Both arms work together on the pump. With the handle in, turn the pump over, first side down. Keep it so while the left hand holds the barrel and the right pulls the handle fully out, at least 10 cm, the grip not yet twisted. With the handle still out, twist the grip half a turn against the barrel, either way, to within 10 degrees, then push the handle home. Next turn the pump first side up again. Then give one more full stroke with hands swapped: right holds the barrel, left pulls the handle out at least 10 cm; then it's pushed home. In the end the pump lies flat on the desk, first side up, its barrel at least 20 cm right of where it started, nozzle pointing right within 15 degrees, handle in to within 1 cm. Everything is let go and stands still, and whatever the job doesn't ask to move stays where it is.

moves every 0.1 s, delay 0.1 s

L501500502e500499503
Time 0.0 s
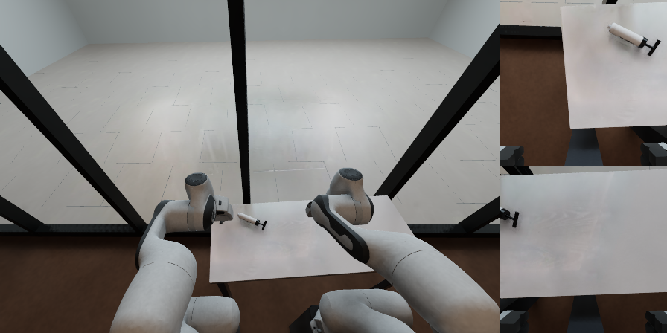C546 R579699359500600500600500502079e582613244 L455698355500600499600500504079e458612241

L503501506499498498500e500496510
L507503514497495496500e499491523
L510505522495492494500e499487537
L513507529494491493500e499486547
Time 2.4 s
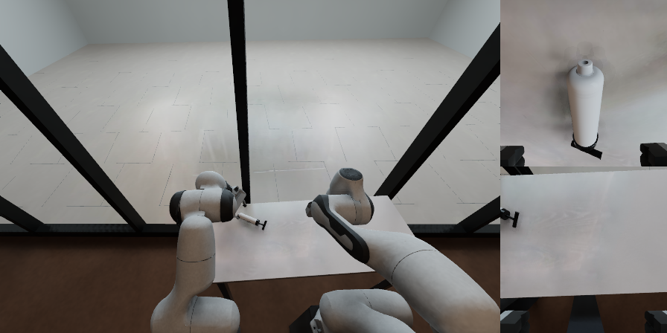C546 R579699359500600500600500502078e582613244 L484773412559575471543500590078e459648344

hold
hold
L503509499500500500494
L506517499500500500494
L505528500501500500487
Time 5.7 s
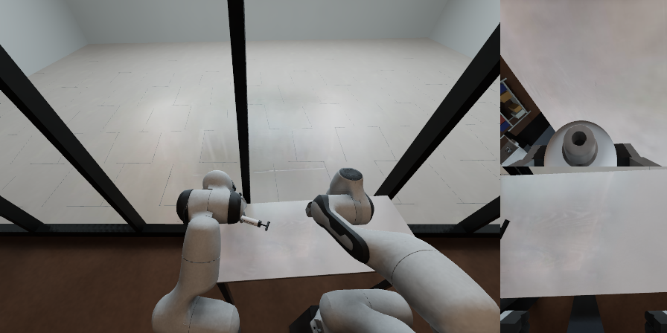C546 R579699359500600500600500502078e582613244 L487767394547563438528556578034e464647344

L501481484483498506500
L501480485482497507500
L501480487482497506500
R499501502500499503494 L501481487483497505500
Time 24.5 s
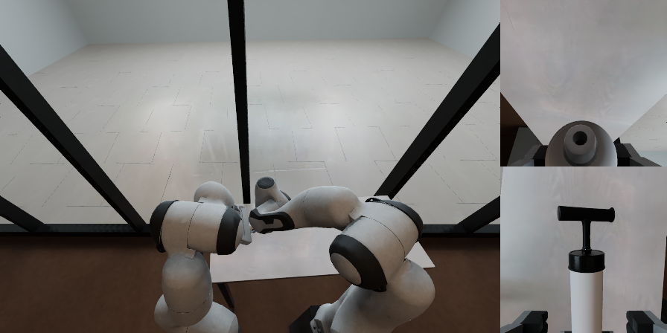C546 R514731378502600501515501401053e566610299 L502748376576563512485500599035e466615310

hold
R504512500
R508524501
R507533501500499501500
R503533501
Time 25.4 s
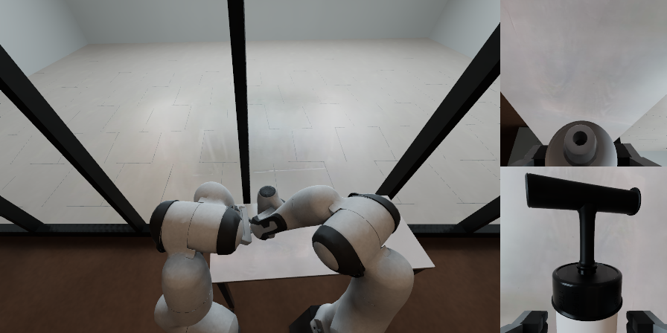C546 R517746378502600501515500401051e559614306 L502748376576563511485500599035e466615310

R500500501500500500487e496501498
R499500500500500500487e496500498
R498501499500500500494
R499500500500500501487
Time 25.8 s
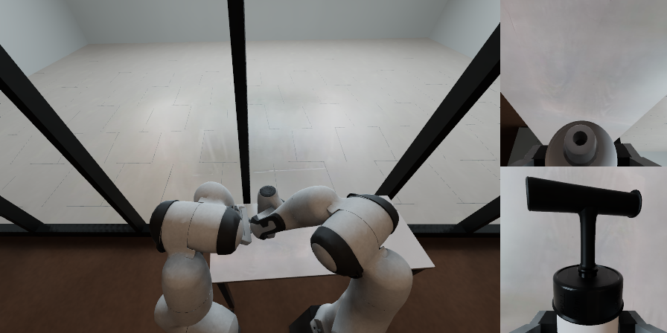C546 R517746378502600500515500401034e559614306 L501748376576564511485500599035e466615310

R500500501500500500494
R500500500500500500494
R500500500500500500494 L501500500500500500525
R499500500500500500504 L501500500500500500525
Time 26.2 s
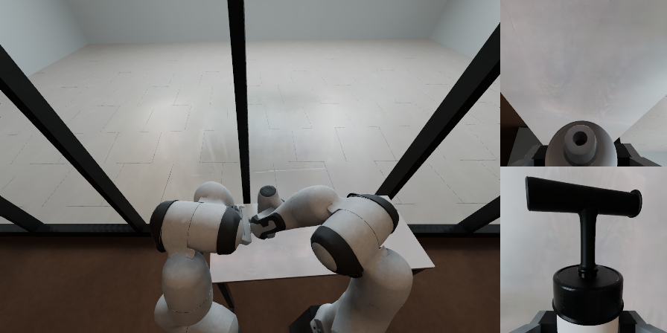C546 R517746378501600500515500401034e559614306 L502748376576563511485500599038e466615310

L500500500500500500518
L498500500
L498500500
hold
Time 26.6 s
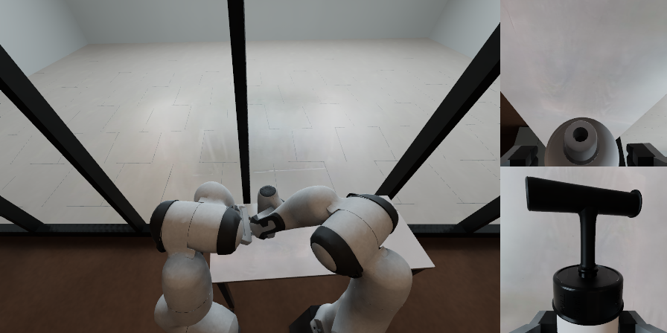C546 R517746378501600500515500401034e559614306 L502748376577563511485500599060e466615310

R509499501
R518497502
R530496503499496499500
R534496504499493498500
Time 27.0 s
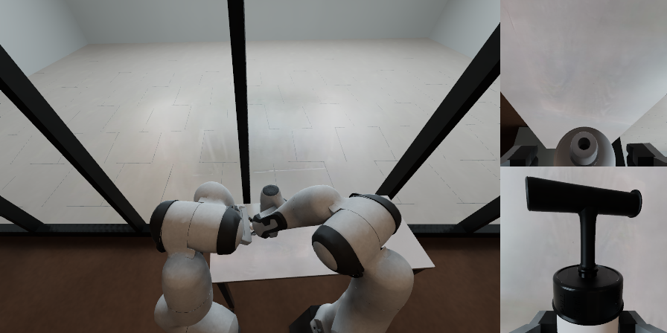C546 R523745379502600500517500402034e560614306 L502748376577563511485500599060e466615310

R526498503500495498500
R525501504500491496500 L501500500503501499494
R529503504499486495500 L502500501505502498494
R528502505499490496500 L502500501504501498494
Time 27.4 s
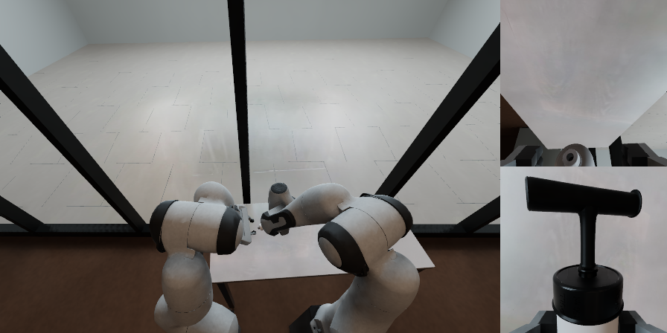C546 R533745381506600500529498404034e564613305 L502748376577563512487497599052e466615310

R528503506499490496500 L504501502507503496500
R528506505499487494500 L507501503512505494500
R526507504499490495500 L506502503510503495500
R523506505499491497500 L507502504510504495500
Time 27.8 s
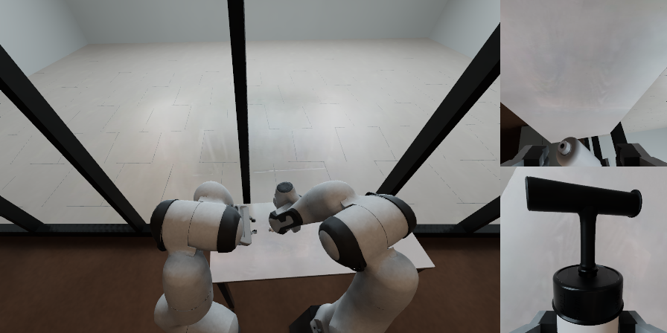C546 R545747384514599499544493410034e565613307 L503748377581557515491486599045e466616312

R519506504499490497500 L512499505514506493500
R514505504497477498500 L512501506516506492500
R505502502495464499500 L511503505515506492500
R498499500492456500500 L512501505515506492500
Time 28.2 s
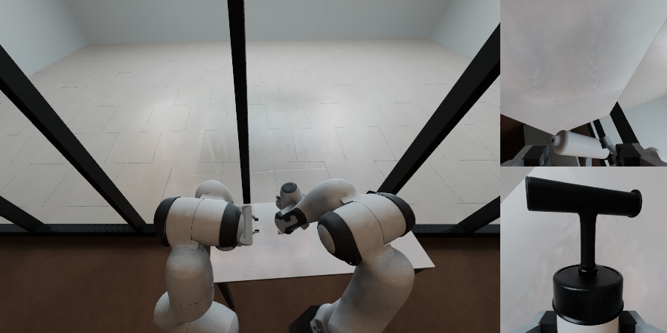C546 R552750386517598500568488427034e566614310 L508747378587545519498466594045e466618315

R500499500491451500500 L511501506516506492500
R503499501491450501500 L511501505516506493500
R502499500491450501500 L512501505515507493500
R501499499491450501500 L512501506515507492500
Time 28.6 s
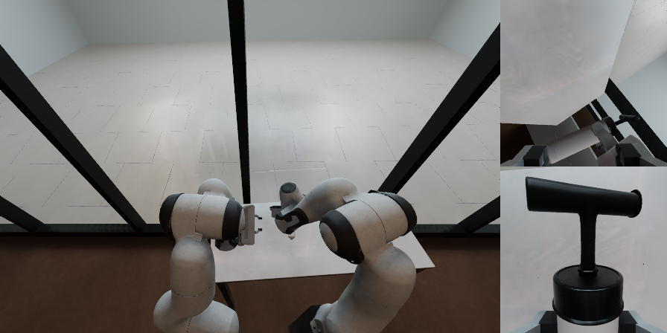C546 R552750386518598500598483506034e567614311 L513747380594530518503442581045e467623322

R501499499491450500500 L512501506515507492500
R502499500491449500500 L510501505515506492500
R501499500491450500500 L511500504515506493500
R501499500495472501500 L507501503509504496500
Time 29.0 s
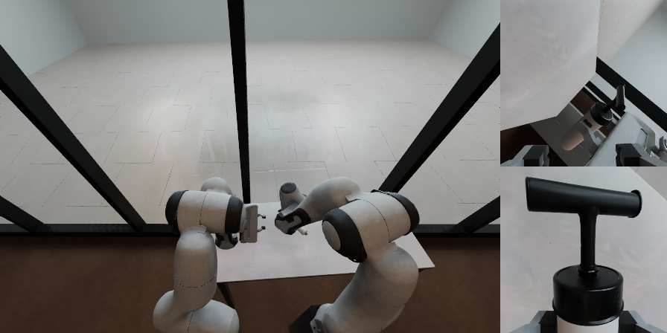C546 R551750385518598500571487569034e569614311 L517747382597518515503426567045e467627327

R501499500496477501500 L506502503507504496500
R500499499494467500500 L507500503510504495500
R500499499494469500500 L507501503509504494500
R502499500495470500500 L507503503510504495500
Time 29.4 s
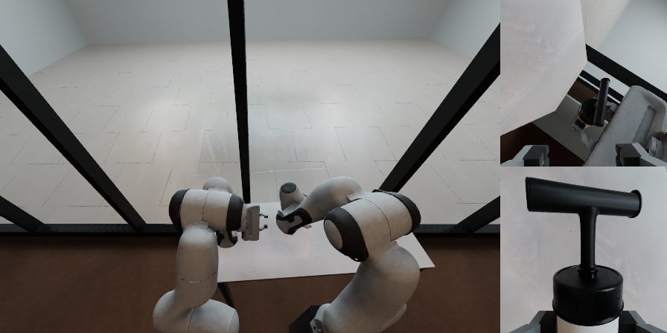C546 R551750385517598500534494594034e570614311 L520746383599510511502417556045e467631331

R501498500495469500500 L507500504512506494500
R501499500496476500500 L506500503510505495500
R501499499498490500500 L503502502507503496500
L503501501506502497500
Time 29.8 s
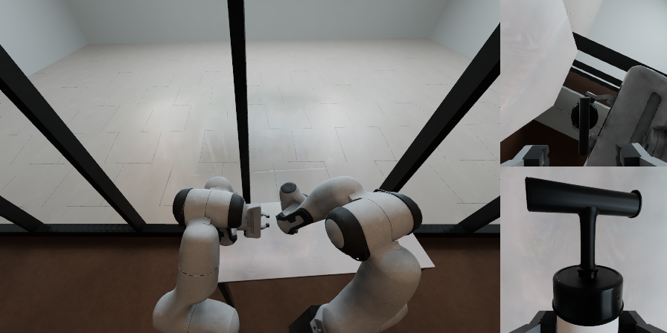C546 R552750386518598500497501600034e571614312 L522746384600502505500410543045e467635335

L502500501504502498500
L501501502
hold
hold
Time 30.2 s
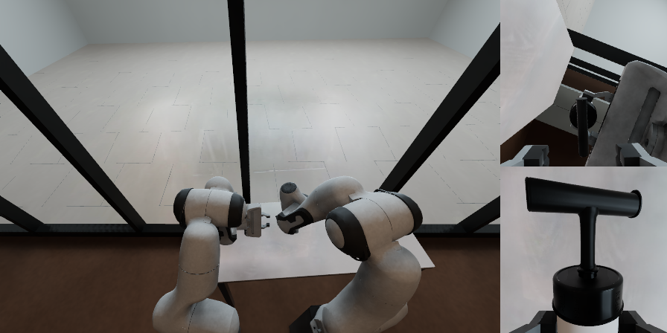C546 R552750385518598500496501600034e571614312 L522746384600500503499408539045e467636336

hold
hold
hold
hold
hold
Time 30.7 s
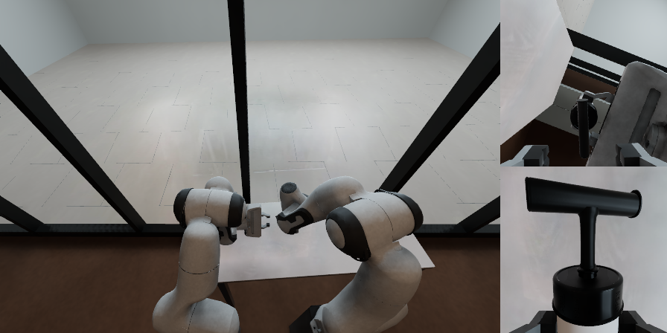C546 R552749385518598500496501600034e571614311 L522747384600500503499408539045e468636336

hold
L511500500499499500494
L521501501498499500494
L529502501498499500492
L529501502
L519501502498499500500
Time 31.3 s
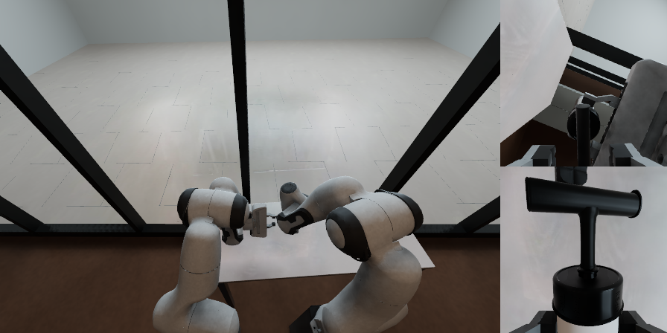C546 R552749385518598500496501600034e571614311 L533747385600499504497409541036e470637336

L511500501
L503501501499499500494
L502501500500499501494
L501501500500500501487
